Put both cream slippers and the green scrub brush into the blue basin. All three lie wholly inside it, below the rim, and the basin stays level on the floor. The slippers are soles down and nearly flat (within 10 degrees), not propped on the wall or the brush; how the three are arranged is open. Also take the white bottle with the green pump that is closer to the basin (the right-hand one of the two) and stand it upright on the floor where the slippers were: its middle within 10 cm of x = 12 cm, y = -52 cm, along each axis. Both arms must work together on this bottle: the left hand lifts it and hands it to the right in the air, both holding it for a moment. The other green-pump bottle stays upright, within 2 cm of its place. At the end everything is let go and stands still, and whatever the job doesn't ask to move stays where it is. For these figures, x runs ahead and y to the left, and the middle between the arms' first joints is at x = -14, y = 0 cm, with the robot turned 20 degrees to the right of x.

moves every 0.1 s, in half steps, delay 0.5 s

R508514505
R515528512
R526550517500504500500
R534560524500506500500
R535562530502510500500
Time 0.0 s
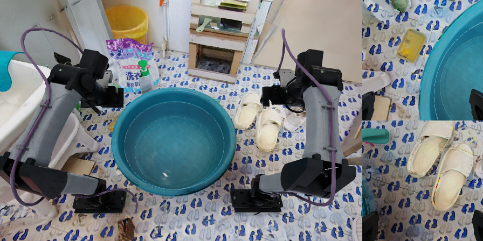C555 R588641370498588547600501502090 L435644367498590543600500503090

R536558536504512498500
R538560538504514498500
R542564539502518498500
R546564537502522498500
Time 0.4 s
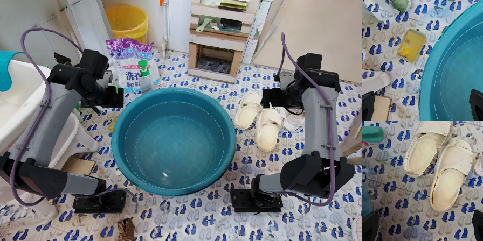C555 R591647371499589545600501499090 L435644367498590543600500503090

R546564537502524498500
R546564535502526498500
R546564535502526498500
R546564535502524496500
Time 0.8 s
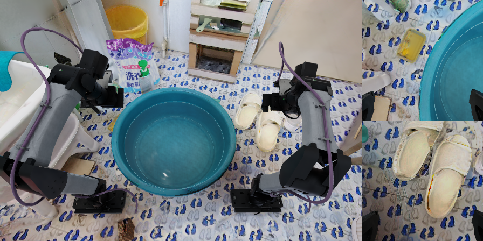C555 R596657375501590544600502493090 L435644367498590543600500503090

R546564535502524496500
R544564535502522496500
R543560533502520498500
R533546526502516498500
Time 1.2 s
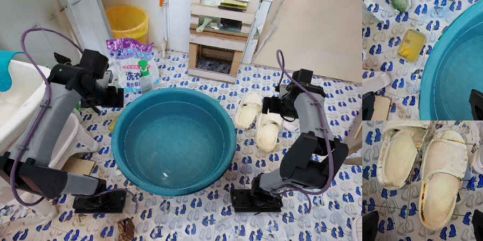C555 R601667379505590542599502484090 L435644367498590543600500503090

R528538523504512498500
R520532520504508498500
R518534516
R517534512
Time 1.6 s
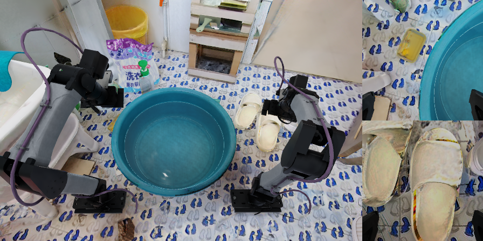C555 R607679384511591540596501472090 L435644367498590543600500503090

R515530510
R511522505
R509520505
R508522503
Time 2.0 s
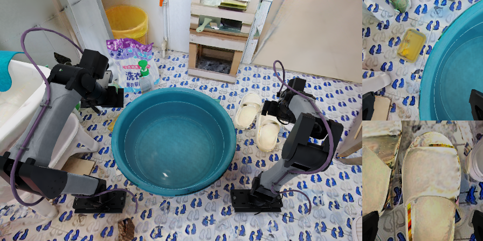C555 R611685387513590541594501467090 L435644367498590543600500503090

R508526503
R508528503
R506522501
R504516498
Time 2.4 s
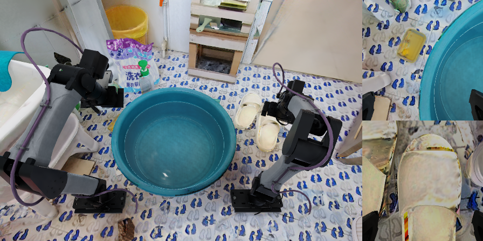C555 R612688389514590542594501466090 L435644367498590543600500503090

R504512496
R504510496
R502512496
R502510496
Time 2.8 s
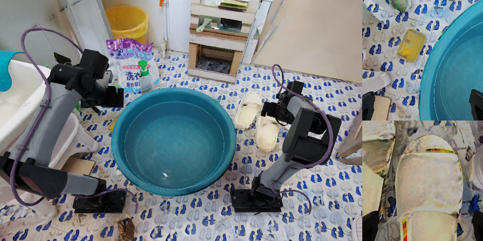C555 R613690390514590542594501466090 L435644367498590543600500503090

R500508496
R500504496
R500500498
hold
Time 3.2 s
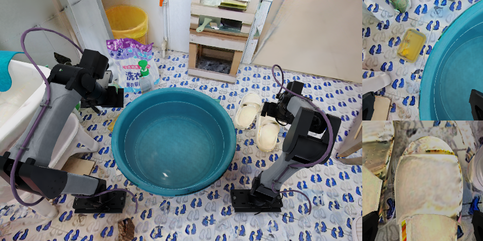C555 R613691390514590542594501466090 L435644367498590543600500503090

hold
hold
R506510505
R509522509
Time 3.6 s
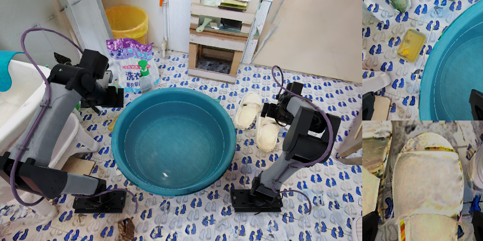C555 R613692390514590541594501466090 L435644367498590543600500503090

R513534513
R511536513500498498500
R509530513
R506520515
R506516515
R505510511
R503512508
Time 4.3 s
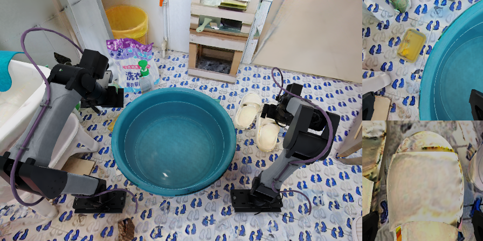C555 R615696391514591540594501465090 L435644367498590543600500503090

R503514506
R503518508
R501516506
R502510504
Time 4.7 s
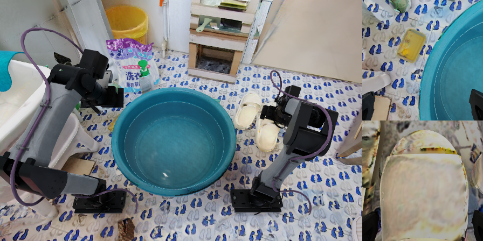C555 R616699392514590540594501465090 L435644367498590543600500503090

R502504502
hold
hold
hold
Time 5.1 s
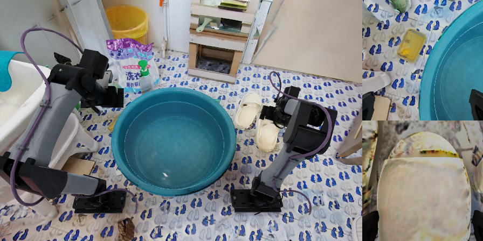C555 R616701393514590541594501465090 L435644367498590543600500503090

hold
hold
hold
hold
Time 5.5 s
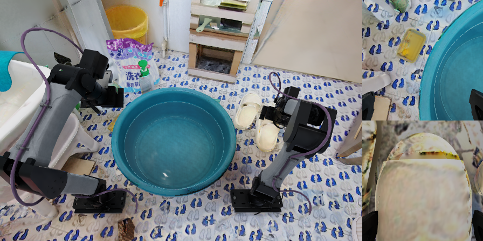C555 R616702394515590541594501465090 L435644367498590543600500503090

hold
R498500500500500502460
R500500500500500502460
R500500500500500502460
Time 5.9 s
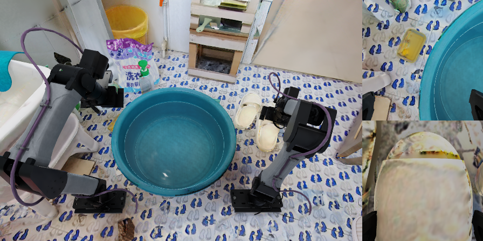C555 R616702394515590541594500466090 L435644367498590543600500503090

R500500500498500500460
R500500500498500500460
R498500500500500500460
R498480500
R500460500
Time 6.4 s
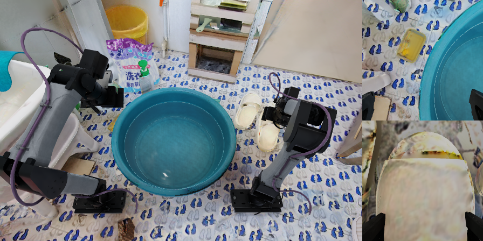C555 R616702394514590541594501466070 L435644367498590543600500503090

R500432498
R502404498
R500382498
R499368494508498497490
R487370488506492497490
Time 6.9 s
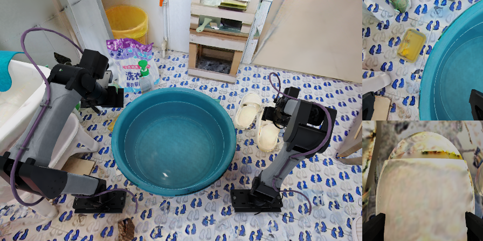C555 R616702394514590541594501466070 L435644367498590543600500503090

R476378483504488498490
R460390479504484498490
R446394478504480500490
R432400478504476500490
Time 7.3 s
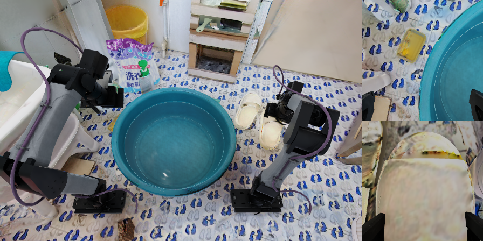C555 R616693393513591538594501466070 L435644367498590543600500503090

R421400483506474501490
R429414486506476501490
R441428487506480501490
R463448492508488501490
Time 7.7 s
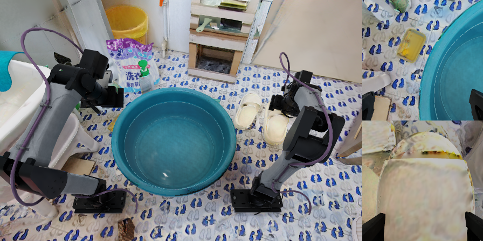C555 R615679391513591539595499469070 L435644367498590543600500503090

R476460495508492501490
R484462498510494499490
R486462500510494499490
R486462502512496499490
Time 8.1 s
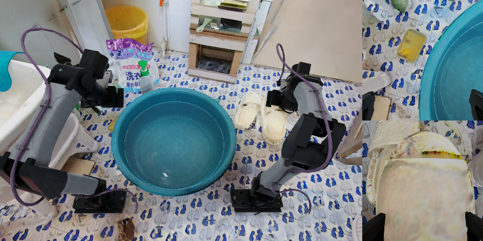C555 R606669389509592539598500480070 L435644367498590543600500503090

R487460505512496499490
R489464505512496499490
R493474505508498499490
R496490504
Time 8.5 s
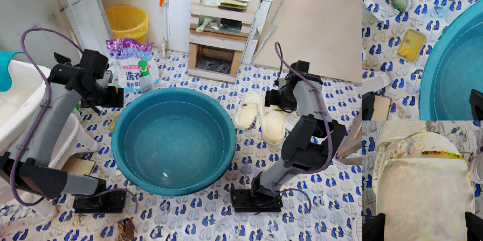C555 R604668387507592537598500482070 L435644367498590543600500503090

hold
hold
hold
R502504500
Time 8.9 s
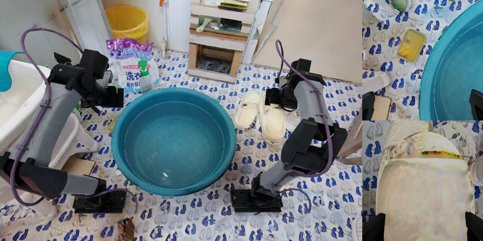C555 R602664387507591542599500484070 L435644367498590543600500503090

R502504502
R502502500
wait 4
R486492498
R470482497
R447468492
R433460486
R428454480500498500490
R428450476500494498490
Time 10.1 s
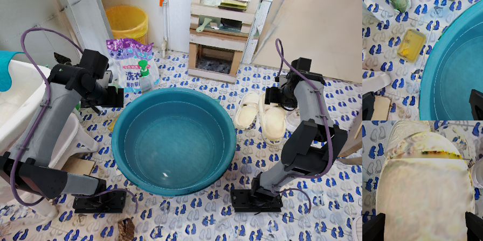C555 R602663388507590543599500484070 L435644367498590543600500503090

R430452476500492498490
R428456476500490498490
R426464474498488498490
R426466474498486498490
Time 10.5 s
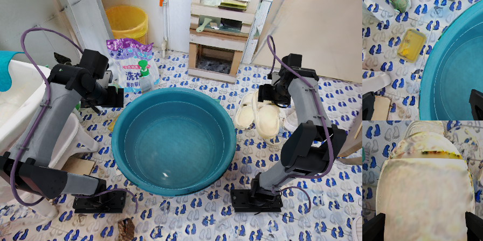C555 R592659388504590542599501488070 L435644367498590543600500503090

R426470476500484498490
R426474478500484498490
R426482480500484498490
R424484481498482498490
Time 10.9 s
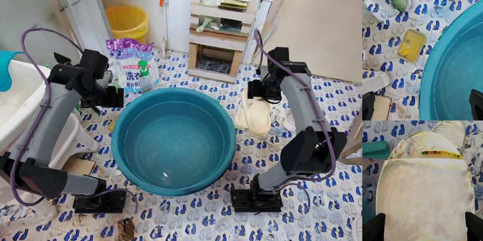C555 R578652387500590543600501496070 L435644367498590543600500503090

R423490483498482498490
R423496487498480498490
R423506489496480496490
R423510489496478496490
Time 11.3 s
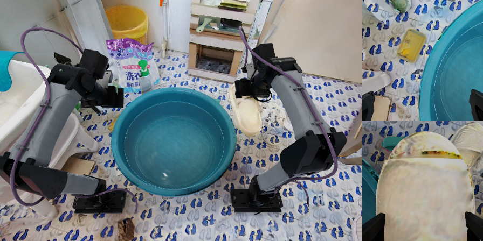C555 R564647384495590544600501509070 L435644367498590543600500503090

R422512491498478496490
R422512491498476496490
R420514493500476496490
R418516495500474498490
